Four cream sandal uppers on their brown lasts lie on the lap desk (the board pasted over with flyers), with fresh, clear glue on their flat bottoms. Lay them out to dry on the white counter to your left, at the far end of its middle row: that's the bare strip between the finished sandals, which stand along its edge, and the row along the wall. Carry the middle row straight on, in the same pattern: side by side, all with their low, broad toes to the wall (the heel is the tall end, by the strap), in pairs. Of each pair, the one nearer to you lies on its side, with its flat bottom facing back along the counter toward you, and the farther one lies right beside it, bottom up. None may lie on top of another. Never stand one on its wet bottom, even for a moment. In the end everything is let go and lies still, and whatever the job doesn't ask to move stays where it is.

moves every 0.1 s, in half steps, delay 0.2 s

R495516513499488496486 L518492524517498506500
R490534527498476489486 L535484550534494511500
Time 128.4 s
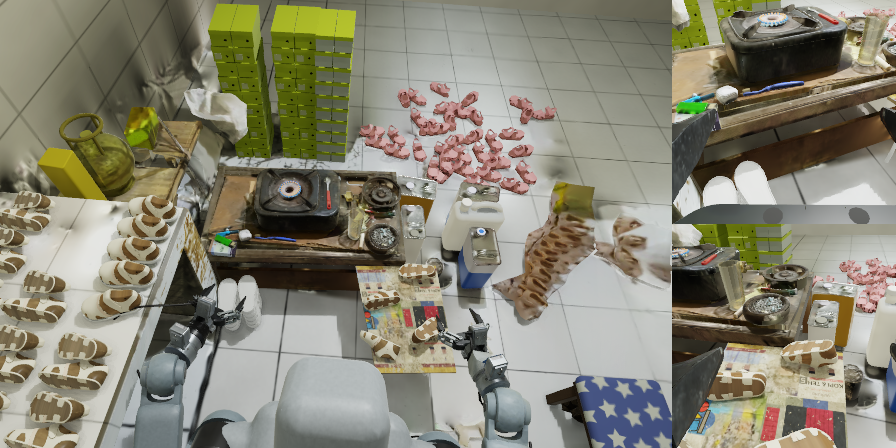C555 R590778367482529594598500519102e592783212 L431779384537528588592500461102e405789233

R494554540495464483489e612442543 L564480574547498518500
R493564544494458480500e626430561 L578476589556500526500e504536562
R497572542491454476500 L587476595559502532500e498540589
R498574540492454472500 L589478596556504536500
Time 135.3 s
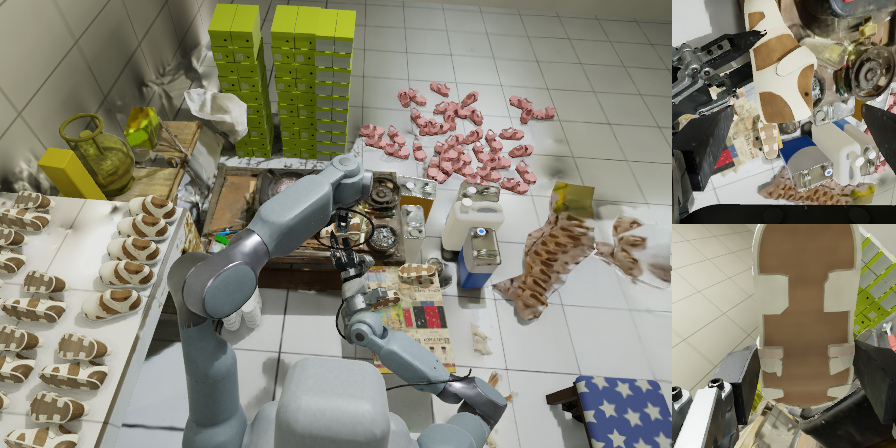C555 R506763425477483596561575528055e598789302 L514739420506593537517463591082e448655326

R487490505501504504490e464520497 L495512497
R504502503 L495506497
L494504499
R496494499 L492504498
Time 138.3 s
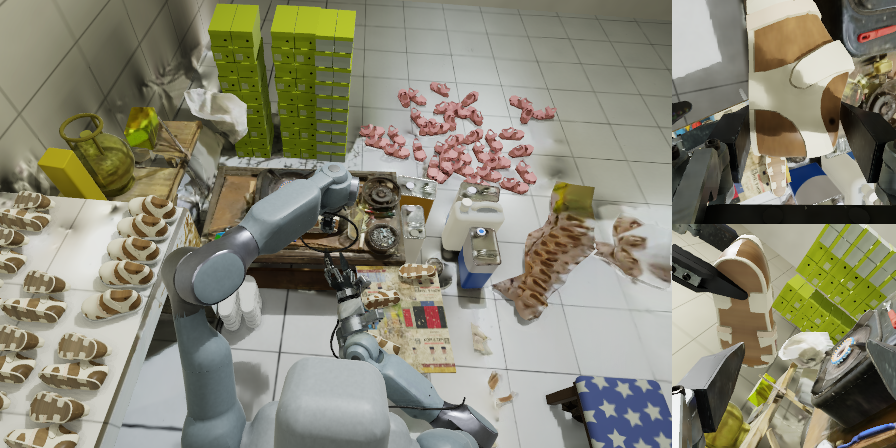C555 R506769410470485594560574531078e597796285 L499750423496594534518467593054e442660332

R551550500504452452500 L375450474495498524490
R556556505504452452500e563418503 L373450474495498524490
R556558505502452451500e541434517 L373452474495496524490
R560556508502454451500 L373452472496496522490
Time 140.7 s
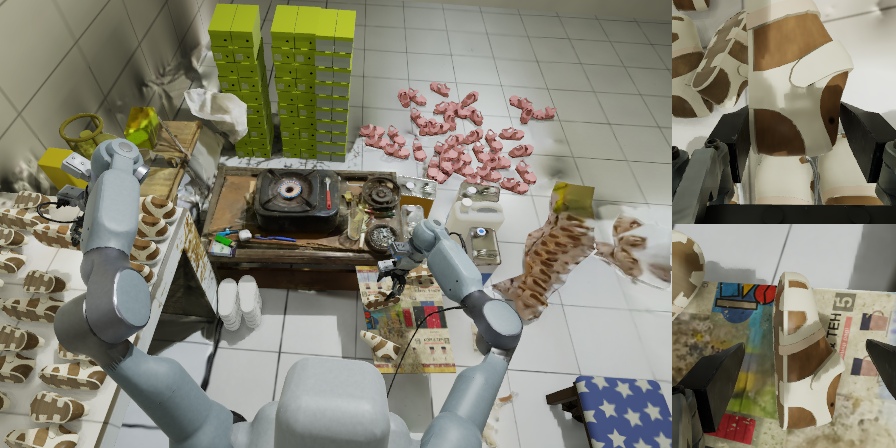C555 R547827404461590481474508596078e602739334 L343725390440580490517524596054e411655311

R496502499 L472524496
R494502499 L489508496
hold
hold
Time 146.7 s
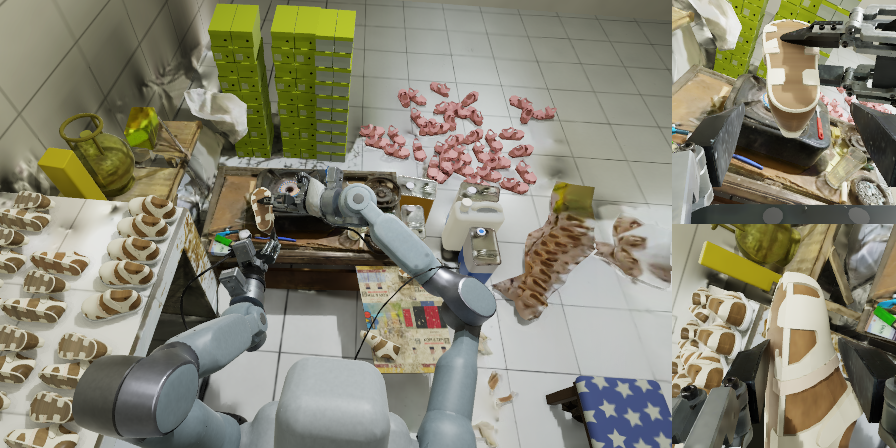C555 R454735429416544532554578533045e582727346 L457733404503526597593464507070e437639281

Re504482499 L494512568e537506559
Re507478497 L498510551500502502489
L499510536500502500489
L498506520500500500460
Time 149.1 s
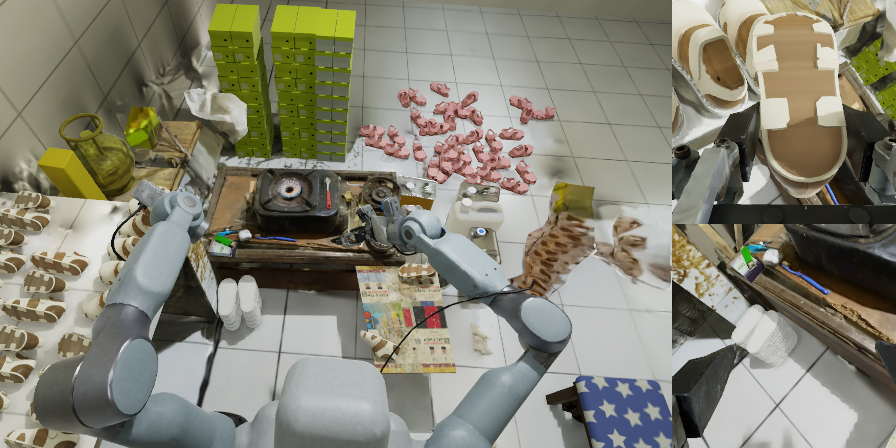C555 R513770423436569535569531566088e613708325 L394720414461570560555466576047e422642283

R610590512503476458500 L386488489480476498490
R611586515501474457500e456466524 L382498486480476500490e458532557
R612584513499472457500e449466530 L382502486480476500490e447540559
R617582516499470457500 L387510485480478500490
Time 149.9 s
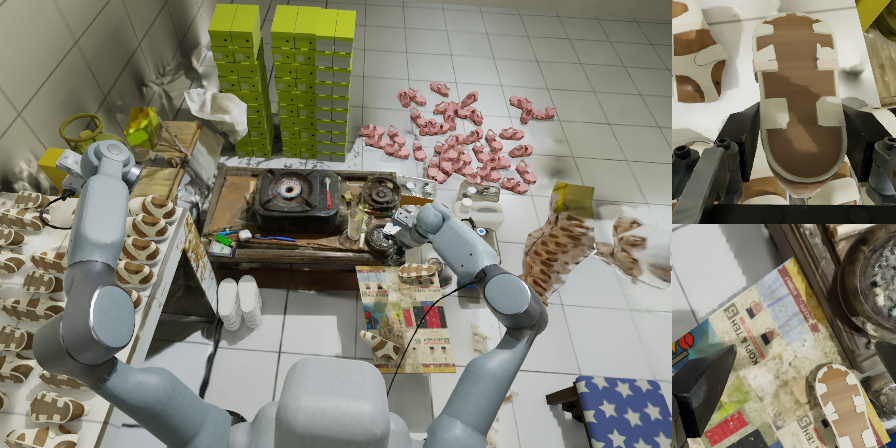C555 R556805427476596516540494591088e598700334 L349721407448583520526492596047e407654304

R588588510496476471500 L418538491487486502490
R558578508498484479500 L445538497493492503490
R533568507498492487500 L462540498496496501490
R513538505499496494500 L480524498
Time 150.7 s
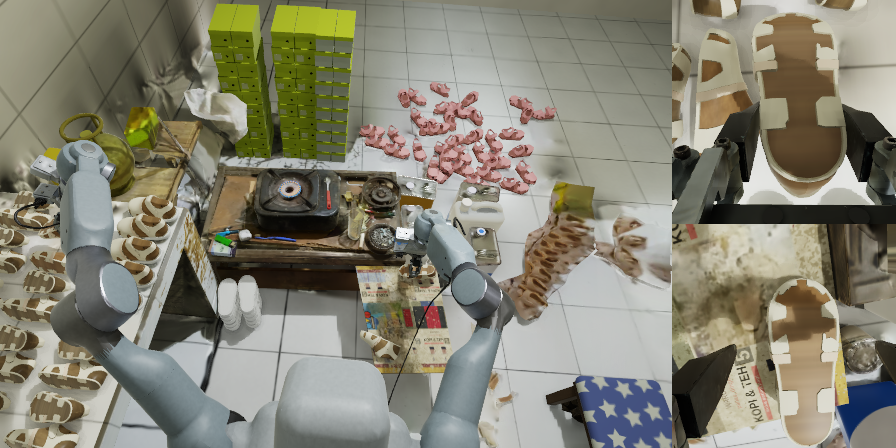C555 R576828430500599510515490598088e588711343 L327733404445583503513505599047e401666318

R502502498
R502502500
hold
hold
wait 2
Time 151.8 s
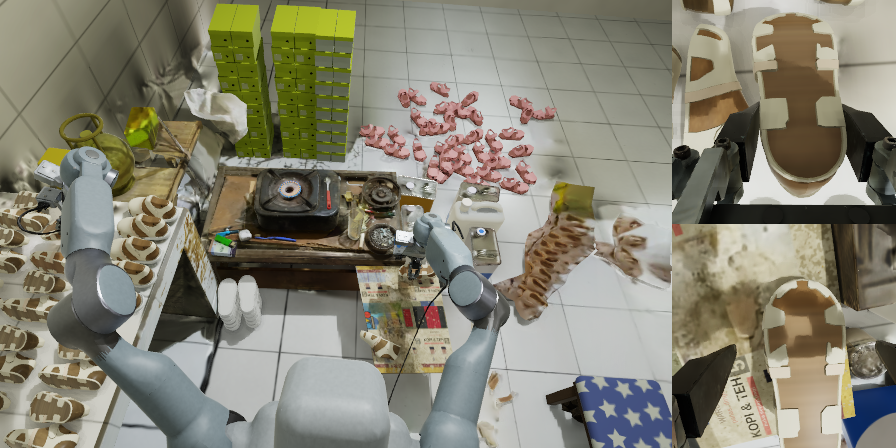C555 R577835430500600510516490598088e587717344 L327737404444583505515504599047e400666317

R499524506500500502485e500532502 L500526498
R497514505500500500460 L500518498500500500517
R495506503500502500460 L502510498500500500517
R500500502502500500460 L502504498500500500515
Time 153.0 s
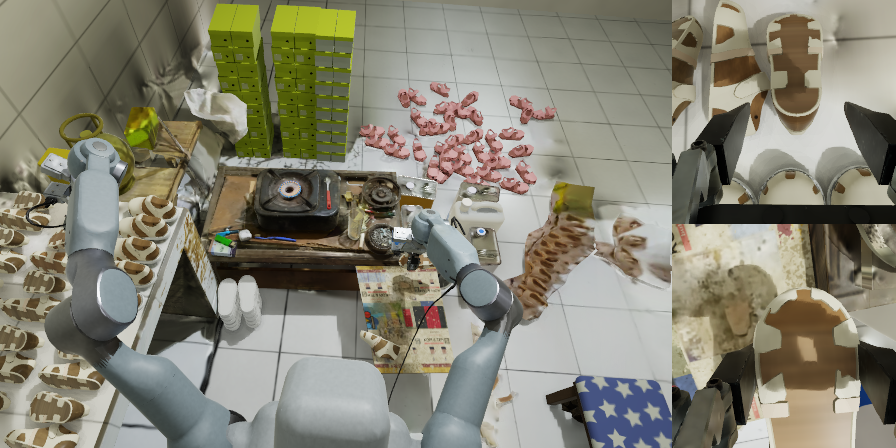C555 R573820432502598519510481598056e592707339 L340726402447584505513502599062e405660313

R391402484543462490490 L638472512514492480523
R386410477543460490490 L639474510514490480517
R390410478543460490490 L639474510514490480505
R392412478543460490490 L637474510514490480500
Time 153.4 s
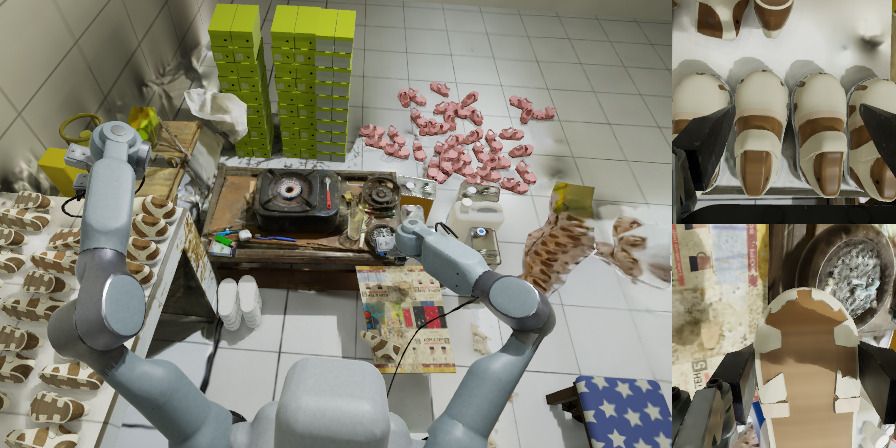C555 R556799431501589546486454588056e601693330 L366718404458590511504490599082e411654308

R392410480543460488490 L639476510514490480500
R394410480545460489490 L639476510512490480500
R393410482545460491490 L639476508512492480500e552474484
R393412482545460491490 L637474510514492480500e555474483
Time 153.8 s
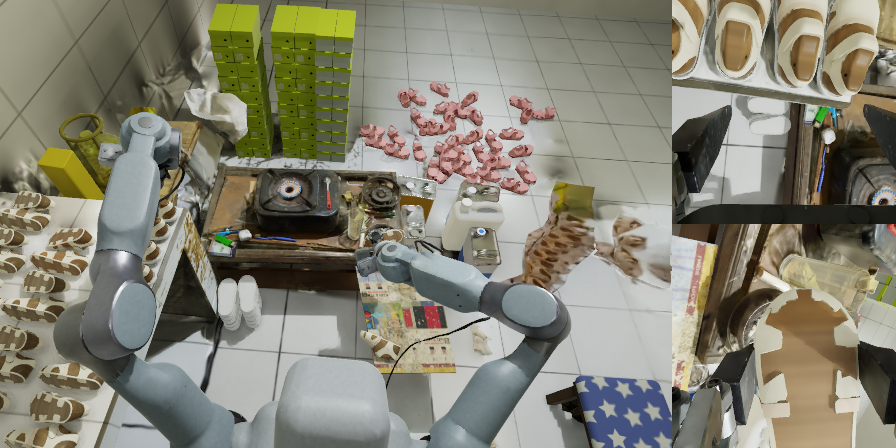C555 R535781429491570571460432562056e602686324 L394713407470594517494480598085e417649304

R395410483545462489490 L629472508514488482500
R396412481545462489490 L633476509514488482500
R397412483545462489490 L637476510514490482500
R401412486545462489490 L639476508514492480500
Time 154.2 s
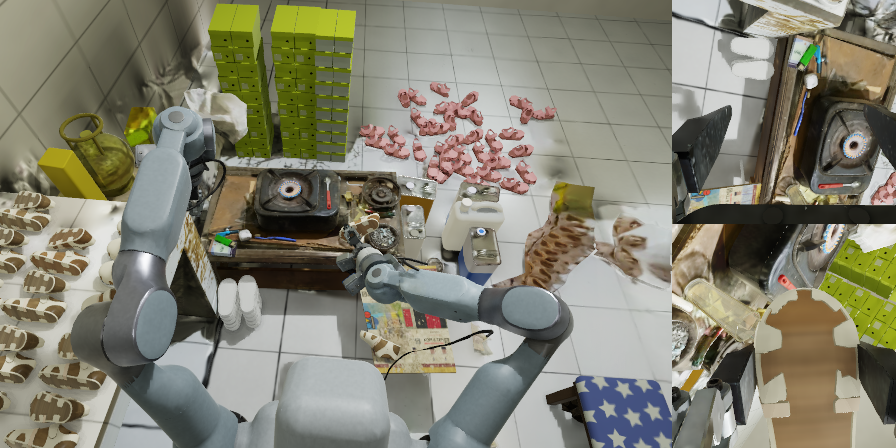C555 R514762427474544586443421523056e600681323 L422708409482595525482472594085e426645301

R401412486545462489490 L637476508514492480500
R401410486545464489490 L637476508514490480500
R402410488547464489490 L637476508512490480500
R412414492543468490490 L628486512512492482500
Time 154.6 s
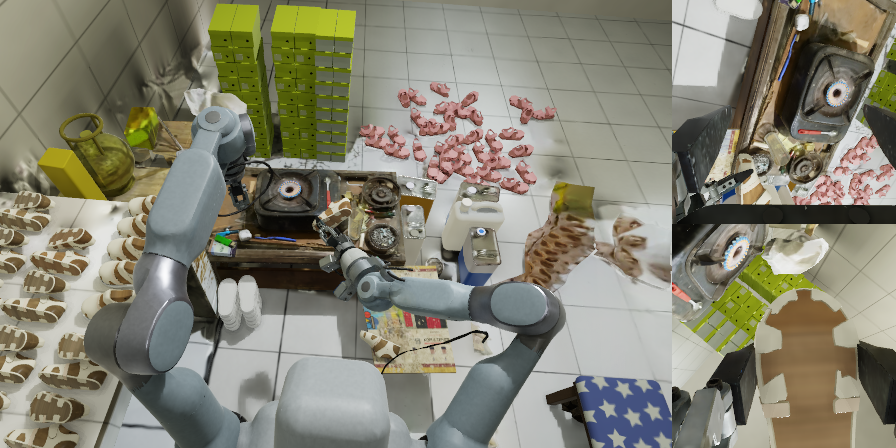C555 R493745423452519586436426481056e594678324 L449702412493594534470465589085e432643299

R424424495539472490490e485506513 L621496517511492484500
R440434496532476492490e498514512 L586520518506494489500e533498509
R455450499523482497490 L560538518503498495500e528500512
R477472501513492498490 L522530513
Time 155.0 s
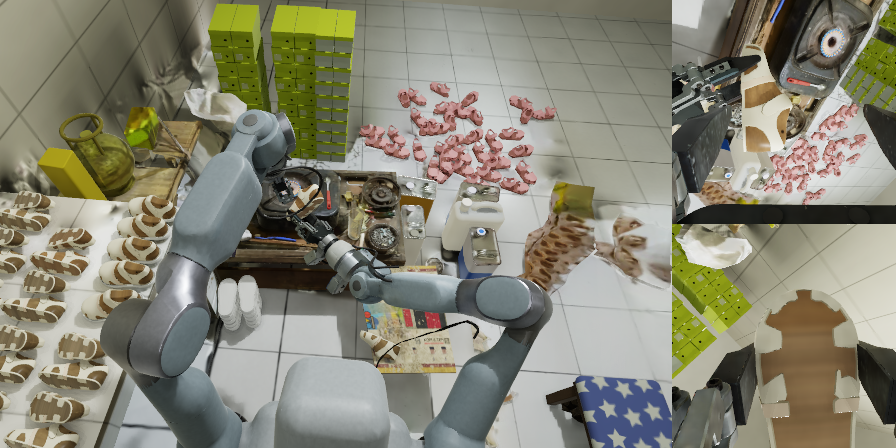C555 R475729421434500575439442446056e589676327 L474699415502590543459462583085e437642300

R490490500 L508516500
R498496500 L502504498
R498496500 L502502498
R498496498 L502502498
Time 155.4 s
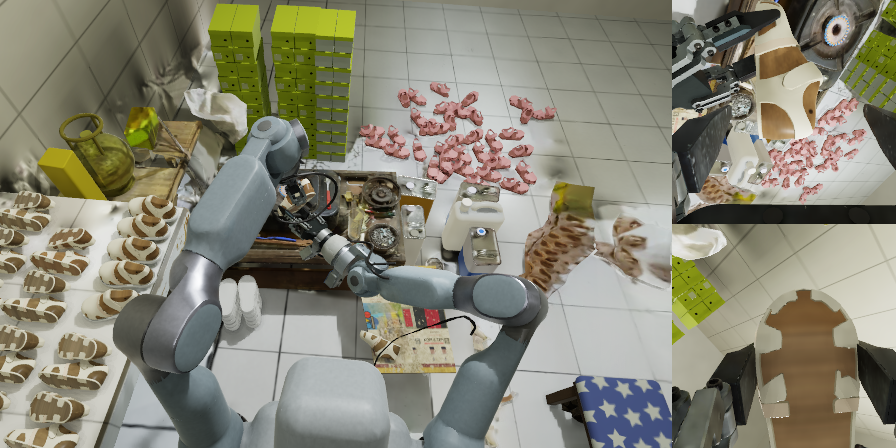C555 R471724421430495571442447438056e588677328 L479703418503590544458461582085e440643301

R498496498 L502502498
R498496498 L502502498
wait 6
L502530509497502495500
L504560519495506493500
L500568520495504495500
Re520520504 L503554517
Re524524505 L503534515498502498487e512504513
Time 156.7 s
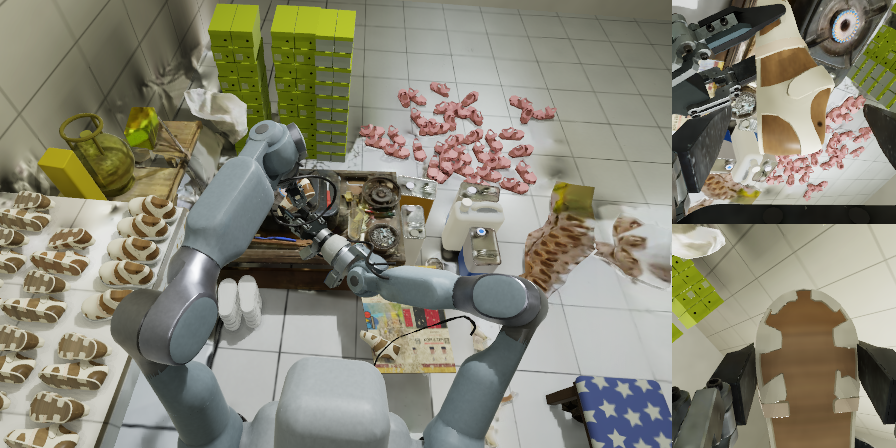C555 R471724420430495571442447438056e588677328 L479710420506591542459464584085e439644304

R504504503 L502528513498502498487e515502507
L494514509502500502460
L495506503502500502460
Re518520504 L498500502500500500460
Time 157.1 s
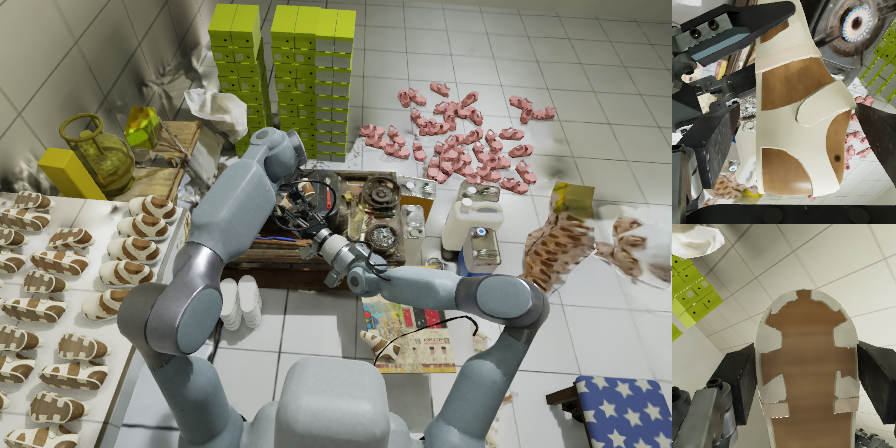C555 R471724420430495571442447438056e590680329 L480717422508591541459466585065e439645307

Re516518503 L502498498498500500460
R502498500500500502526 L502498498500500500460
R502498500500500500526 L502498498500500498460
R527500477500500500523 L464498499496504507490
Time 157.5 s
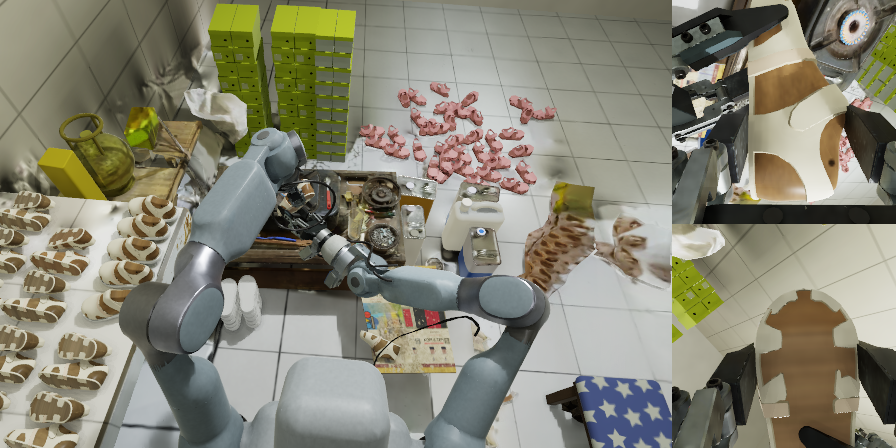C555 R471724420429495571442447438056e592681329 L480718423507591541459465584055e440645308

R551506451500500500509e572522466 L418490504496506518490
R572528429487502503500e598536449 L380488506495506524490
R580550418474504507500 L363488502492508527490
R570578418459504512500 L356486505492508529490
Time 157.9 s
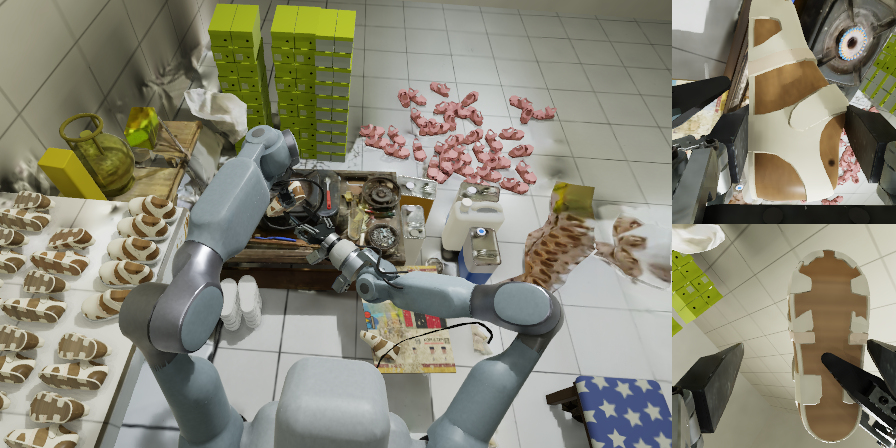C555 R481725414431495572442445440079e602685323 L467718421500593536468465588055e439645308

R563602429445506517500e587568444 L358488504490508529490
R558614436439508520500e580582449 L358494504488508528490e467514520
R557612442436512522500 L356494503488508528490e461516521
R555608442439514520500 L365498503489508526490
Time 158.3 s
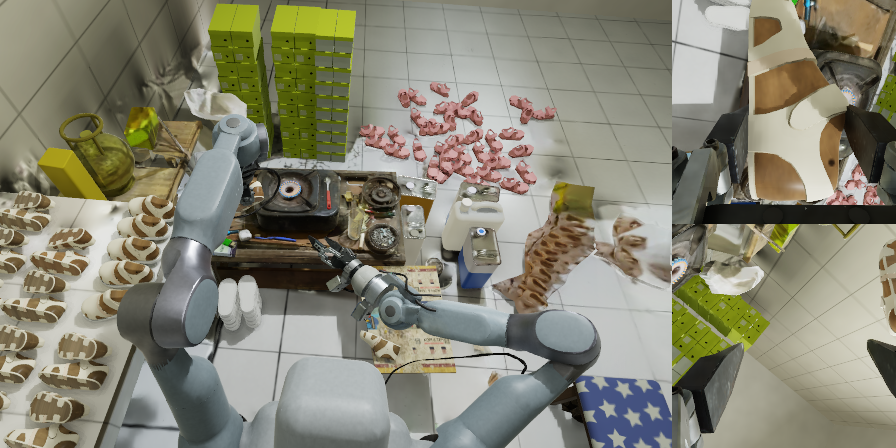C555 R494740402434511574446425462079e618693312 L442717421484594530480467592055e438646309

R557608440441516519500 L363498501488508528490
R558608438443522517500e543564448 L357502499484508529490
R558610438443524517500e539566451 L355506499482508529490
R556606436445526519500 L357510499480508529490
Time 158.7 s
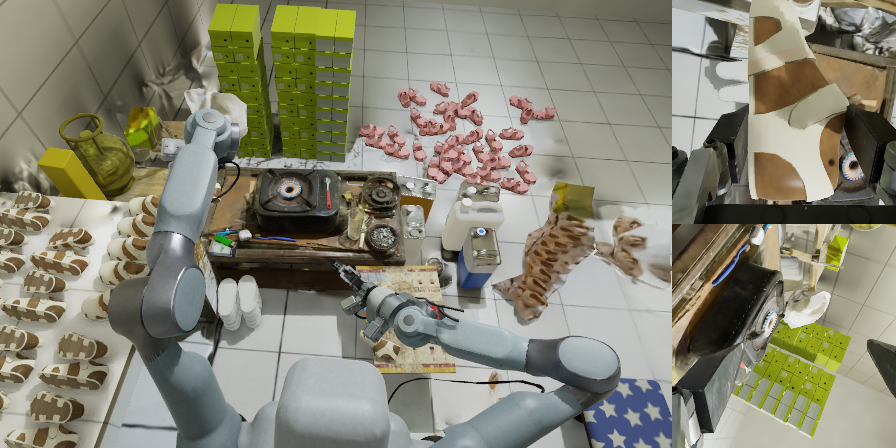C555 R507762392440534573456410506079e628704302 L414717421467591523494473596055e432649314

R558604438447530518500 L357510499480508527490e466532538
R560604435449532518500 L359514502481508525490e459536539
R561604433449532520500 L363518502481508523490
R565602432450536523500 L365520501479508522490
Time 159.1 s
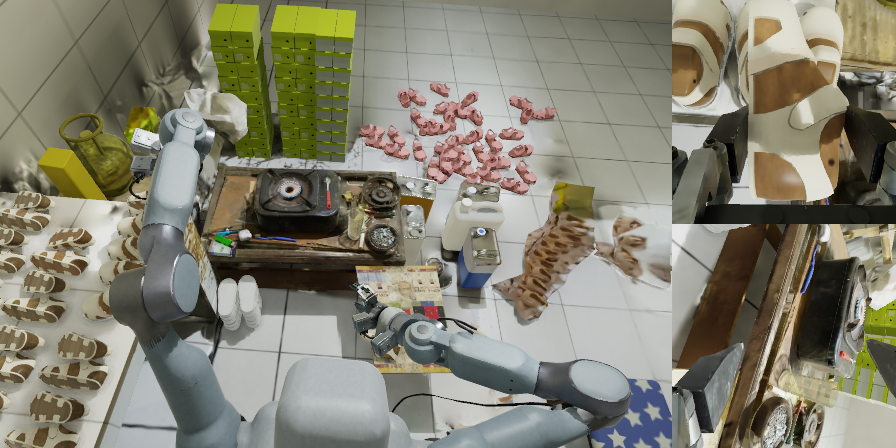C555 R519783381449553568475416548079e635714292 L385719420450586513505488599055e428654321

R565598432452538523500e521546429 L361520500480506520490
R564600427454540523500e517542426 L359524502480506518490
R563598429456540526500 L361528502480506518490e456564544
R555600442461536523500 L373536503482506517490e457564540
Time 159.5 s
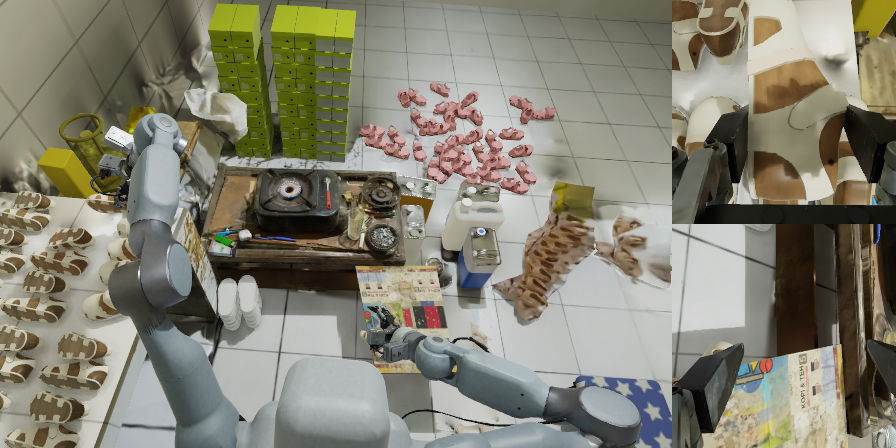C555 R533804368456568559505436577079e638721280 L358724420439579504512505599055e422663329

R548600455463534519500 L389546506487506514490
R523584478475522513500 L419548506492504511490
R505570497486512507500 L443548501494500507490
R494540501493504503500 L473526503
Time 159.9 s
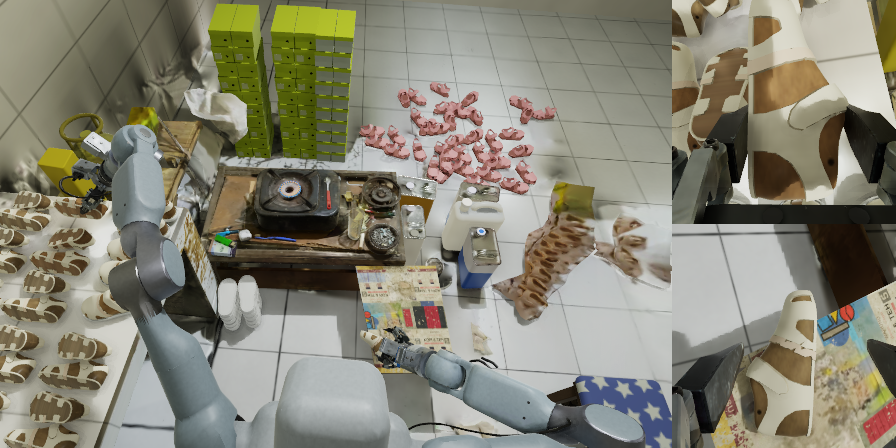C555 R543823358459576551534461586079e640725273 L334732420431572498516518597055e415675337

R497516495 L488504500
R499502496 L494492501
R497500495 L496494501
R496500497 L496494501
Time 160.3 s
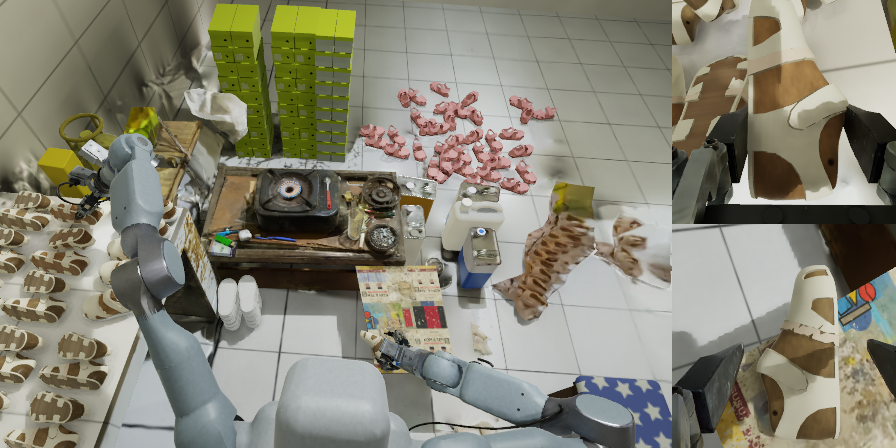C555 R543829359460577549538466586079e639727277 L329738420429571496516520597055e413679339

L496494501
Re502506492 L496496499
Re502506492
hold
hold
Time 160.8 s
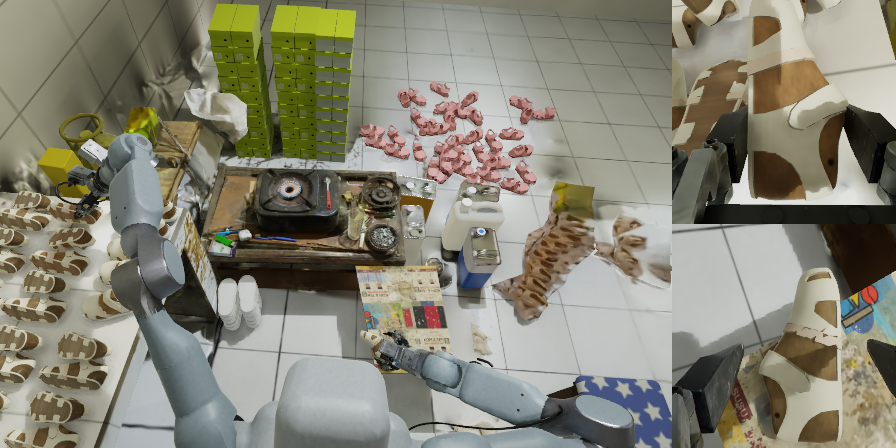C555 R543829358459577549538466586079e639727277 L329737420429570497515520597055e413679339

hold
hold
hold
hold
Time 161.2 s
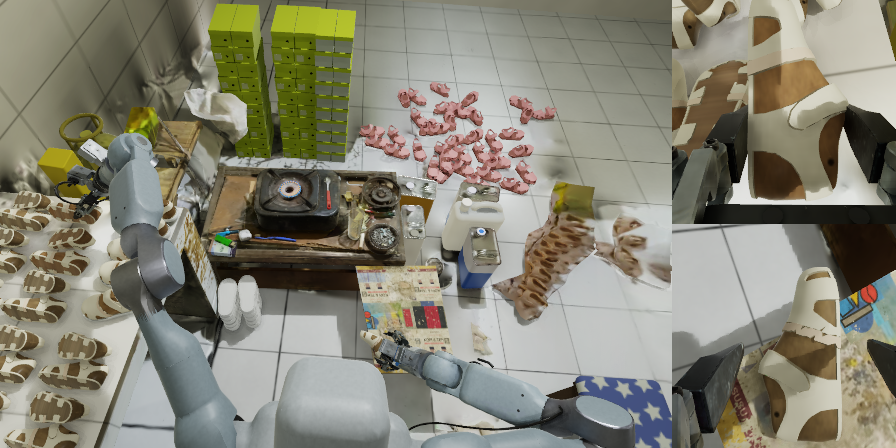C555 R543829358459577549538466586079e639728277 L329737420429570497515520597055e413679339

R491520514 L500522498502498498490
R479542530 L499546494505496497490
R477544532 L500552492
R484536527 L499542494
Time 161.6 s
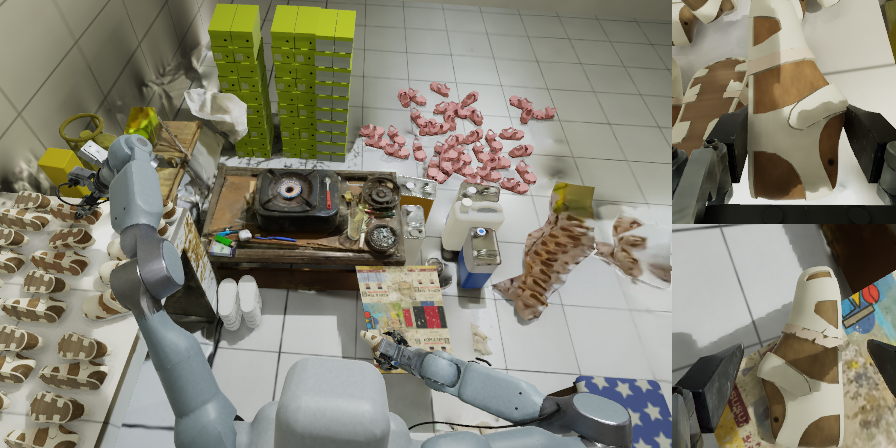C555 R542832360459577549538466586079e638729280 L329739420429571497515518597055e413679339

R488526520500502500485 L500530498
R491522516500502500485 L500528498
R494512509500500500460 L500518498500500500517
R497504505502500500460 L500508498500500500517
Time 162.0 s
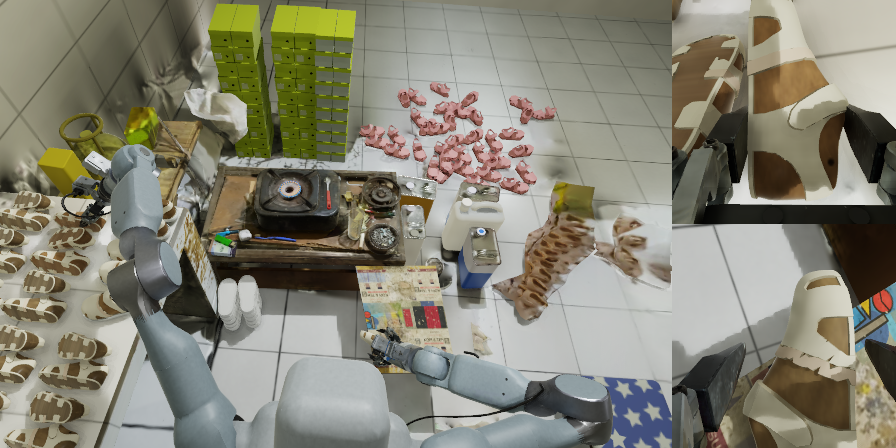C555 R538838365460577549538466586073e636732290 L329746420430571497514517597055e412679339

R498500502502500502460 L500502498500500500515
R498502500500500502460 L500502500500500500506
R498470502500498500460 L519476508
R497440504502498498460 L536448515
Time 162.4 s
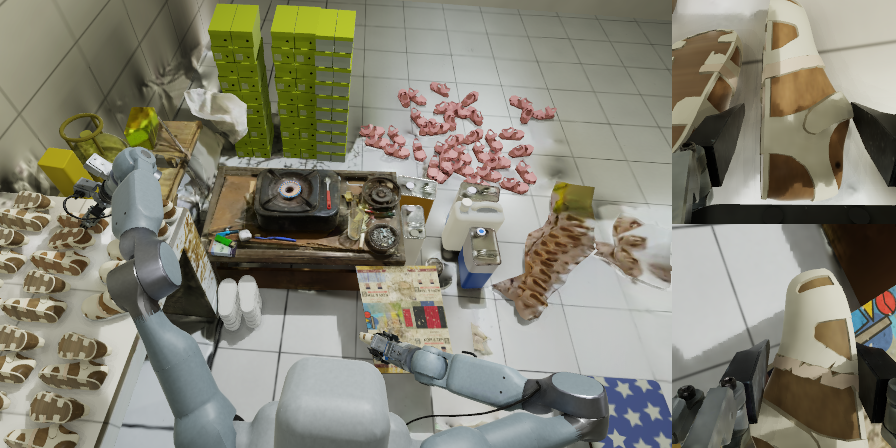C555 R538839365459577549539466586047e636733291 L329748419430571498514517597070e412679339

R483402511511492498490 L566418518503498496500
R471386510513486497490 L582404511505496495500
R456382517522476492490 L605424495513490486500
R444384523531470490490 L622454480519484477500
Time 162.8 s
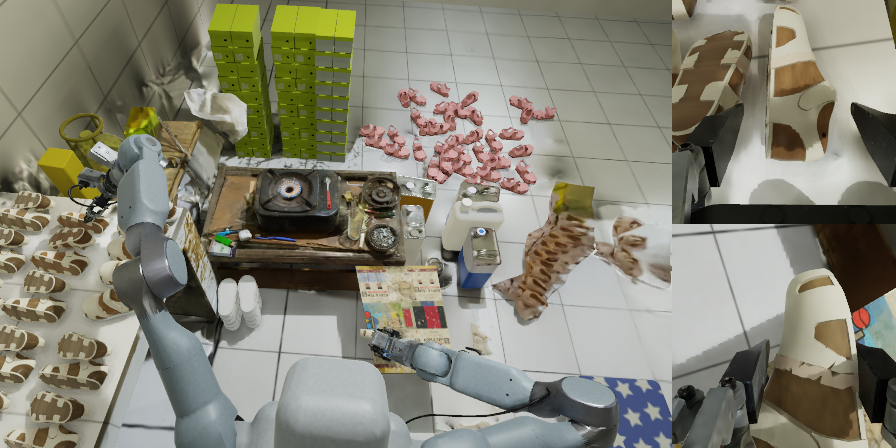C555 R537827365459577549534463586047e637729288 L337737420431572496512518598070e415676338

R427398526538460485490 L628476465518480473500
R415408527544452483490 L632482464516480473500
R410416529545448479490e481486555 L632484464516482473500
R411420527546450477490e475484560 L628482461515482475500
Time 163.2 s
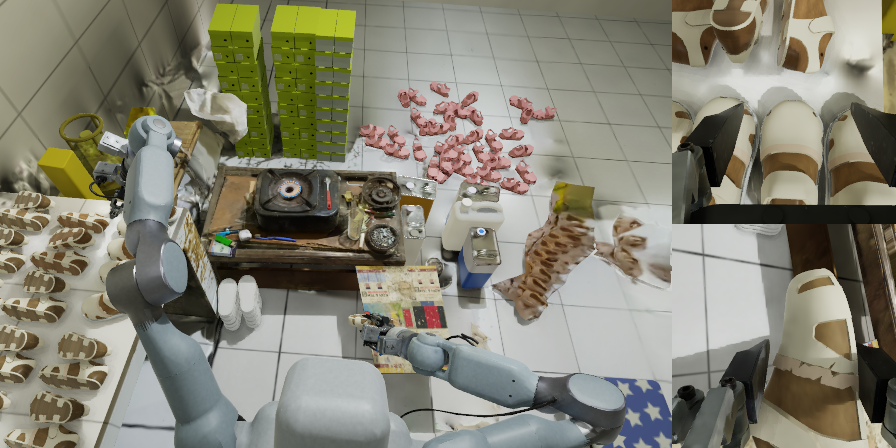C555 R523804371453568556504438578047e635723291 L365727415446584498499502600070e421663329

R408416530548452475490 L625484458515480475500
R408418528548452473490 L626484461515478475500
R410420529549452469490 L626484461513480474500
R414422531550456465490 L630482461514482472500
